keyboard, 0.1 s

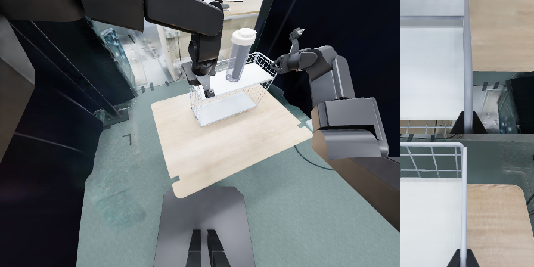R 349 300 552, -33 57 76, 92 0 40, 4. L -19 296 410, -18 91 38, -92 -2 -40, 4. Base. Camera 544, 0 86 50, 100 0 0

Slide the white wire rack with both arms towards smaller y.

R> d5 w2 x3 L> d5 w2 x3
